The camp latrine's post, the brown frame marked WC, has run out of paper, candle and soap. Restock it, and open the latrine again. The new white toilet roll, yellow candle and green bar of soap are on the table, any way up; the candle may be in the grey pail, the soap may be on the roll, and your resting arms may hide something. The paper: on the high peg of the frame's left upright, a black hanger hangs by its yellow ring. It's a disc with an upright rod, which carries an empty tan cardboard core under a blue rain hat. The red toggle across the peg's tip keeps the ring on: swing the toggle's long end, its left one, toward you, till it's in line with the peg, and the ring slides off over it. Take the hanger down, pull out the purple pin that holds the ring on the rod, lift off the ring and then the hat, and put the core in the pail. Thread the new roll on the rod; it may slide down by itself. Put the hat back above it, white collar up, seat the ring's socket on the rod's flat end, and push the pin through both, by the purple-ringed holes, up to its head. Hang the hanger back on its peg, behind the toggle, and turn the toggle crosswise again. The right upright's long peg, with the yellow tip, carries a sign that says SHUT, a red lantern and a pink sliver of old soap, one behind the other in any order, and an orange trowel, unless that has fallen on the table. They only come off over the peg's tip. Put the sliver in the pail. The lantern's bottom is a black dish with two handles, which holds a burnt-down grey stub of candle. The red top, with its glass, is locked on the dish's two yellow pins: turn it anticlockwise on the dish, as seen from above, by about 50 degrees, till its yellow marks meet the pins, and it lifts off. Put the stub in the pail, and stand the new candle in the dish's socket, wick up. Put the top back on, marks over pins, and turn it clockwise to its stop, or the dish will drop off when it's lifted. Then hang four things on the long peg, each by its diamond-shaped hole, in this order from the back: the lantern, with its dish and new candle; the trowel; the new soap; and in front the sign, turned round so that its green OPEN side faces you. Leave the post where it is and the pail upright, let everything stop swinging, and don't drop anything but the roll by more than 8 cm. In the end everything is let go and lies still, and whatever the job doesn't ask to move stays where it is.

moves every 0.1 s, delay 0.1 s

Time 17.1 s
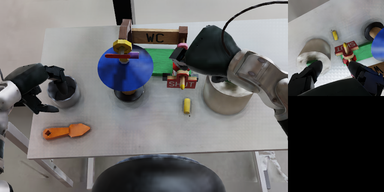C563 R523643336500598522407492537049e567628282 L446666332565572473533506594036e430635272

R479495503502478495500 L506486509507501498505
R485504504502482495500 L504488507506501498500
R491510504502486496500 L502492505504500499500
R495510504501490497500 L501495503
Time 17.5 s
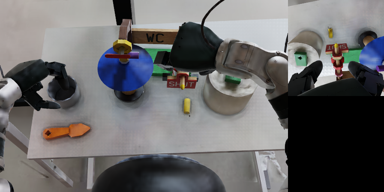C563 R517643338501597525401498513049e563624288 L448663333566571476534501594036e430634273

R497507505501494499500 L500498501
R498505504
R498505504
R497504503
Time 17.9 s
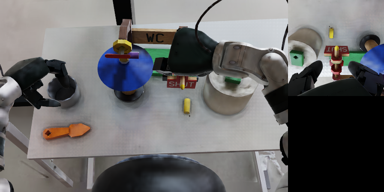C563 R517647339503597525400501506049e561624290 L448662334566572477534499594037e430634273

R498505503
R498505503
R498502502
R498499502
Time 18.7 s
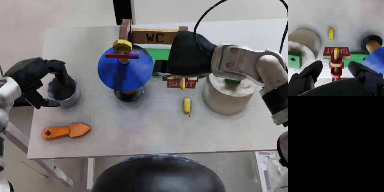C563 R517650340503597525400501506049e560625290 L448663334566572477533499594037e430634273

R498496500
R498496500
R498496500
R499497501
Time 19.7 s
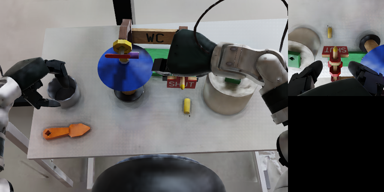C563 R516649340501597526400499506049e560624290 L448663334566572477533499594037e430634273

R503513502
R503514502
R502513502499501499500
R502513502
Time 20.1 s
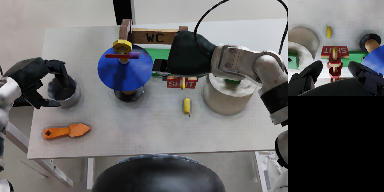C563 R516652341500596526400498506049e560625290 L448663334566572477533499594037e430634273

R502511502
R502510502
R502509502
R501506501
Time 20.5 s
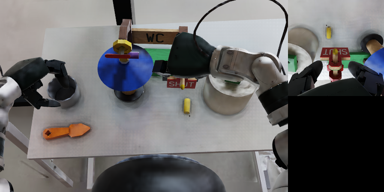C563 R516654342500597526400498507049e559626290 L448663334566572477533499594037e430634273

R501504500
R501502499
R501502499
R500502499
hold
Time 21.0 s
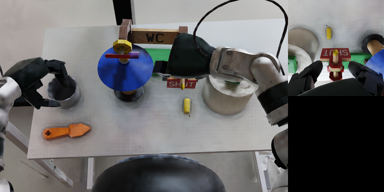C563 R516655342501597525400499507049e559626290 L448663334566572477533499594037e430634273

R500501500500500500460
R500501500500500500460
R500500500500500500464
R500500499500500500479
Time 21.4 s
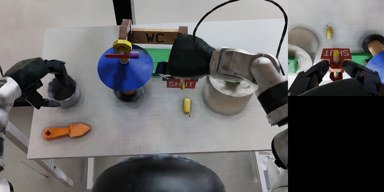C563 R517656342501597526400499507025e559626290 L448663334566572477533499594037e430634273

R500500499500500500479
R500500500500500500479
hold
hold
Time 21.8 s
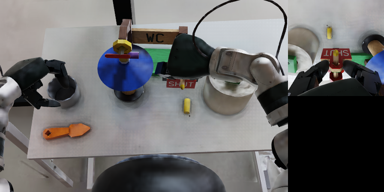C563 R516655342501597526400499507025e559626290 L448663334566572477533499594037e430634273

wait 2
R500500496
R500500493
R499500489
R499500487
R499500483
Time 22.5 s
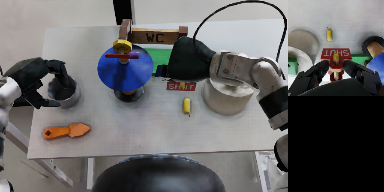C563 R516656340501597526400499507025e560627288 L448662334566572477533499594037e430634273

R499500480
R499499478
R499499478
R499499478
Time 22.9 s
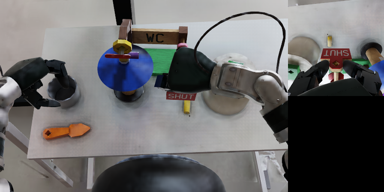C563 R516656333501597526400499507025e564630284 L448662334566572477533499594037e430634273

R499499479
R508501484501498501490
R518507487501495500490
R529513491501493500490
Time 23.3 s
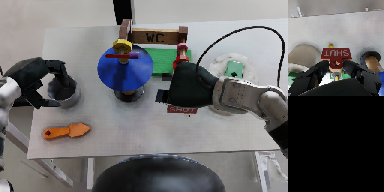C563 R517657326501597525400499505025e567632279 L448662334566572477533499594037e430634273

R533516494501493500490
R531515497501495499490
R531516496501495499490
R534517495501494499490
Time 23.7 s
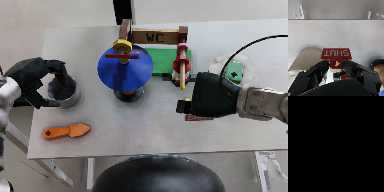C563 R527662324498597526400499497025e572630275 L448662334566572477533499594037e430634273

R537518495501495498490
R538518495501495498490
R537518494500495498490
R534517494500495498490
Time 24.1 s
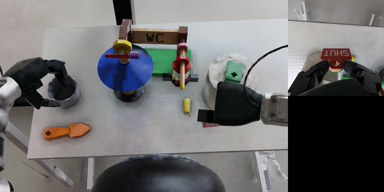C563 R539667322496596527400499490025e575628272 L448662334566572477533499594037e430634273

R525513494499497498490
R520513496500497498490
R517513497500497498490
R517513497500498497490
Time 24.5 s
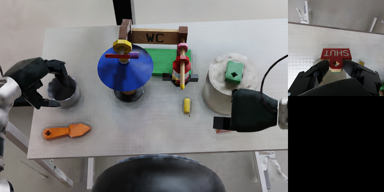C563 R546672320495596526401499485025e576627271 L448662334566572477533499594037e430634273

R514510498500498498490
R509510499
R507510500
R504510500
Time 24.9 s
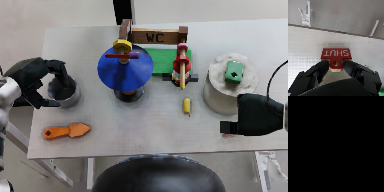C563 R550675319495596526402500483025e575627272 L448662334566572477533499594037e430634273

R504509500
R503508500e500496503
R503508500e500495503
R502506499
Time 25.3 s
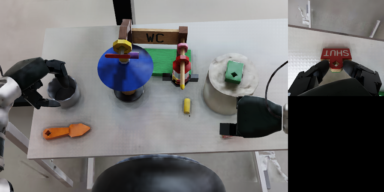C563 R550678320496596527402501482025e575627272 L448662334566572477533499594037e430634273

R503505498
R502502499
R502502499
R503502499499501499522
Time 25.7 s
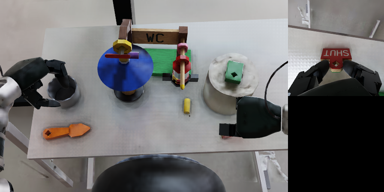C563 R550678320495596527402500482025e575627273 L448662334566572477533499594037e430634273

R503502499499501499522
R503502498499500499518
R501501499500500499511
R501500500500500500508
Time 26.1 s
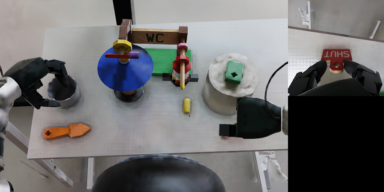C563 R550679320496596526402500483034e575627273 L448662334566572477533499594037e430634273

R501500500500500500507
R501500500500500500506
R500500500501500500505
R501500500500500500505
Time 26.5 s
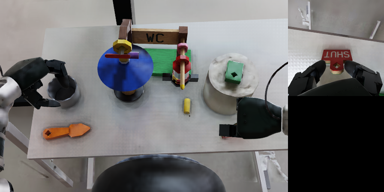C563 R550679319496596526402500483036e575627273 L448662334566572477533499594037e430634273

R500500500500500500505
hold
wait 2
R500490499
R500480497
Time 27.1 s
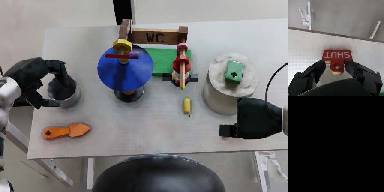C563 R551679319496596526402501483037e575626273 L448662334566572477533499594037e430634273

R491472501500502501500
R482471506500504502500
R473474514500506503506
R470476520500506502506
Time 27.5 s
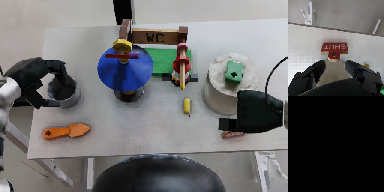C563 R548671321498596526401502486037e576623272 L448662334566572477533499594037e430634273

R474482519500505502505
R476482519500505502506
R477480522500506502506
R476471525500507502507
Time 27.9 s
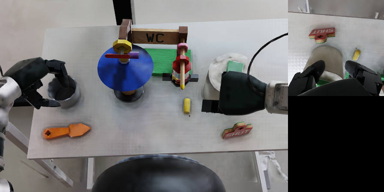C563 R539664328499596527400501492039e573623277 L448662334566572477533499594037e430634273

R478466526500508502506
R477465525499508503506
R475466525499507503506
R473471523498505503505
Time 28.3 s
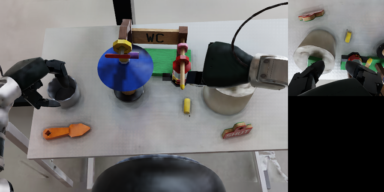C563 R531652338500596529400500500041e568621285 L448662334566572477533499594037e430634273

R473477520498504502505
R477485515498503501505
R479493514498503500505
R481498513498503500500
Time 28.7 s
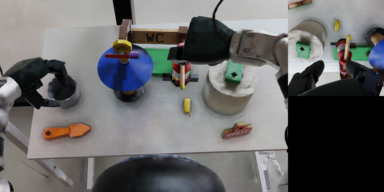C563 R522645345500596527400499505042e561617292 L448662334566572477533499594037e430634273

R483501511
R489501509
R494504506
R496506505
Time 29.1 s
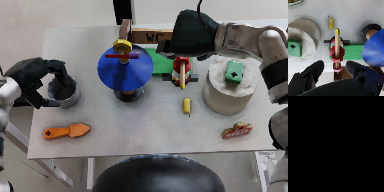C563 R518645348501597525400499507042e555616295 L448662334566572477533499594037e430634273

R497507504
R497506503
R497505503
R497505503
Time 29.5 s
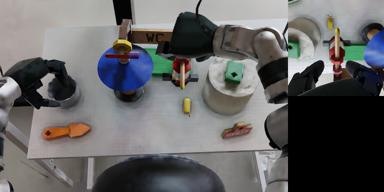C563 R518648349501597525400499508042e554617295 L448662334566572477533499594037e430634273

R496505503
R497502502
R496498501
R496496501
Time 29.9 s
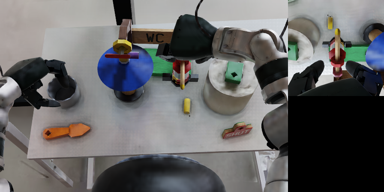C563 R518651350501597525400499508042e553617296 L448662334566572477533499594037e430634273

R496496501
R496497501
R497498500
R498499500
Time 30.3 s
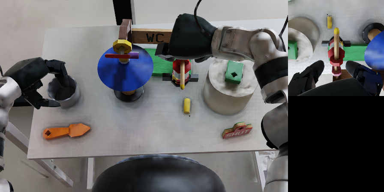C563 R517650350501597525400499507042e553617296 L448662334566572477533499594037e430634273

R498499500
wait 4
R500505500
R501509500
R501511501
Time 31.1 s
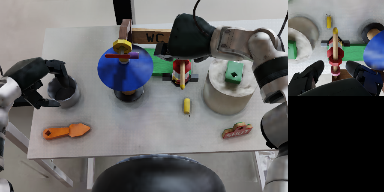C563 R516650350500597526400499507042e552617296 L448662334566572477533499594037e430634273

R503510501
R503510501
R503511502
R502511502
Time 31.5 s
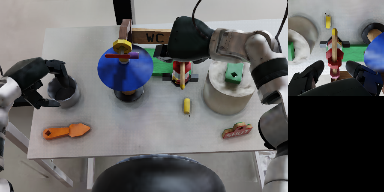C563 R516653350500597526400498506042e552618296 L448662334566572477533499594037e430634273

R503510502
R503506503
R502505503
R502504502
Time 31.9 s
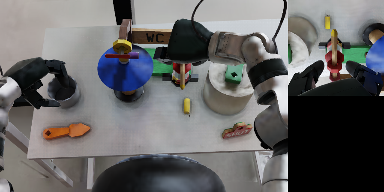C563 R516655351500597526400498507042e550618297 L448662334566572477533499594037e430634273

R502503501
R502502500
R502501500
hold
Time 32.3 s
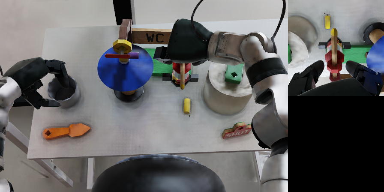C563 R516656352500597526400498507042e549618297 L448662334566572477533499594037e430634273

R502501500
R502501500500500499460
R502501500500500499460
R501500500500500499470
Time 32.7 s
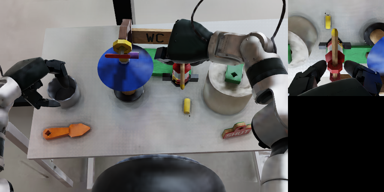C563 R517656352501597526400499507031e549618297 L448662334566572477533499594037e430634273

R500500500500500500475
R500500500500500500475
R500500500500500500475
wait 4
R500500496
R500500493
R499500488
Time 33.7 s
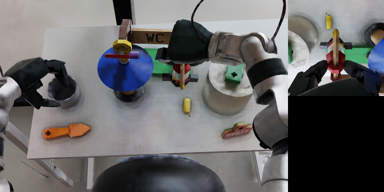C563 R517656351501597526400500506029e550618296 L448662334566572477533499594037e430634273

R499499486
R498499481
R498499479
R498499478
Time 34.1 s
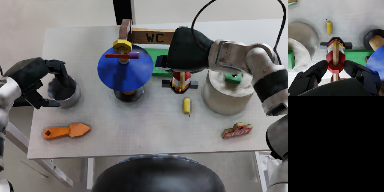C563 R517656346501597526400500507029e556622293 L448662334566572477533499594037e430634273

R498499477
R499499477
R499499477
R499499477
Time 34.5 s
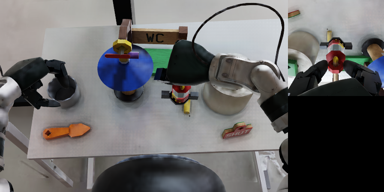C563 R516656338501596526400500506029e562627288 L448662334566572477533499594037e430634273

R499499477
R499499477
R499499477
R493500485500509502490
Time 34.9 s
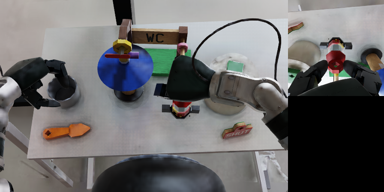C563 R516657329503597525400501506029e565630283 L448662334566572477533499594037e430634273

R488503492501518502490
R482507499501523502490
R481508505502525501490
R481508504501526500490
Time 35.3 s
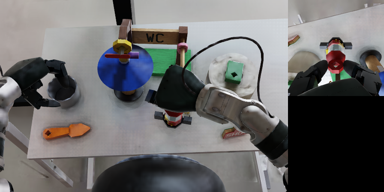C563 R510659326505597523403500524029e563636280 L448662334566572477533499594037e430634273

R485508502501526499490
R490505497501526500490
R494503494501526500490
R499500490502526500490
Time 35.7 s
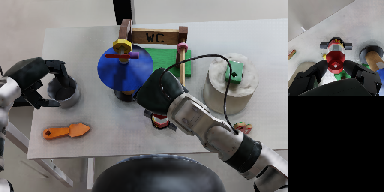C563 R505662326513597520414501551029e553644279 L448662334566572477533499594037e430634273

R502498488502525500490
R505497489502525500490
R505496489502524501490
R504498492502524501490
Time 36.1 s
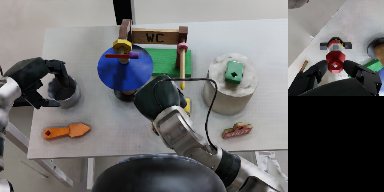C563 R505662322519597515433502574029e546649277 L448662334566572477533499594037e430634273

R504500493501525500490
R504506497501525500490e488491516
R504510500501525500490e494475535
R501515501501520501490
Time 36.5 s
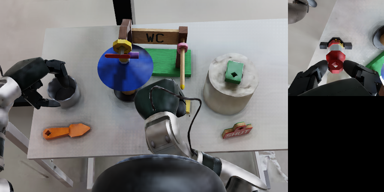C563 R506662321524597510457501590029e540649278 L448662334566572477533499594037e430634273

R498521497499516502490
R500521496498512501490
R499511498501507501490
R499509498501503501490
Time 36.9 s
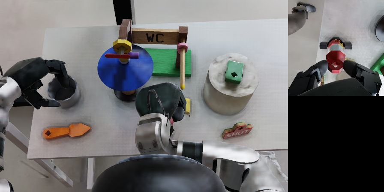C563 R507667321525597505475502597029e537642286 L448662334566572477533499594037e430634273

R498507499
R498510498e498511489
R498507498e498511489
R498506499
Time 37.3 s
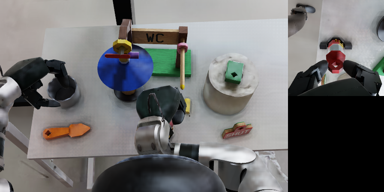C563 R507670321525597505477501597029e536642286 L448662334566572477533499594037e430634273

R498505501
R498506499
R498504497
R499504496
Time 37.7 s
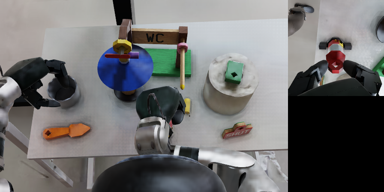C563 R506671322525597506476500597029e536644284 L448662334566572477533499594037e430634273

R499504496
R499504496
R499504496
R499504496
R499504496
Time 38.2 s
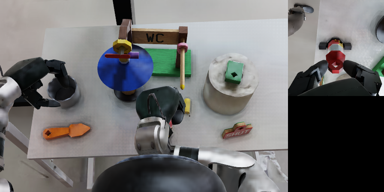C563 R506671322525597507476499597029e535644284 L448662334566572477533499594037e430634273

R500503496
R500503496
R500503496
R500503496
R500503497
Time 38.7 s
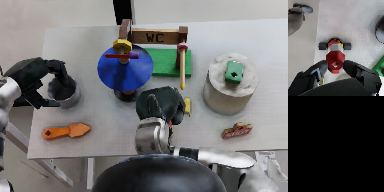C563 R506671322525597508476498597029e536644284 L448662334566572477533499594037e430634273

R499503497
R500503497
R500503497
R500503497
R500503497
R500503497
R500503497
R500503497
R500503497
R500503497498493500490
R500503497498486500490
R498503497498480500490
R498503497498478499490
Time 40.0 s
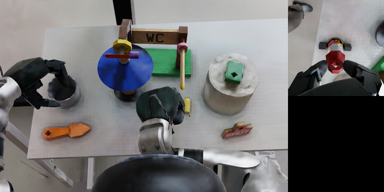C563 R506671322523597510467498594029e539644284 L448662334566572477533499594037e430634273

R499502497498478499490
R498502497498478499490
R498502497498478499490
R498502497498478500490
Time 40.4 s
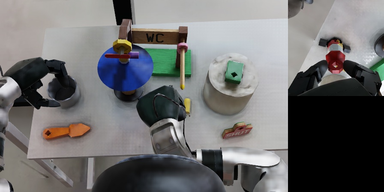C563 R506671322521597516444498583029e547642284 L448662334566572477533499594037e430634273

R498502497498478500490
R498502497498478500490
R498502497498478499490
R498502497498477499490
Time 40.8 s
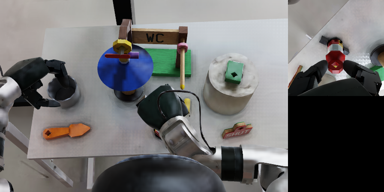C563 R506671323516596521425498566029e554639284 L448662334566572477533499594037e430634273

R498502497498477499490
R498502497498478499490
R498502497498478500490
R499502497498478499490
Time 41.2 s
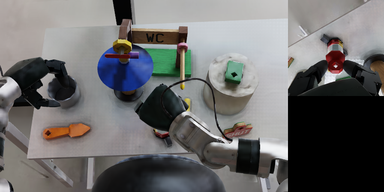C563 R505671323511596525410499544029e560634284 L448662334566572477533499594037e430634273

R500502497498478499490
R500503497498478499490
R500503498498478499490
R501503497498478499490
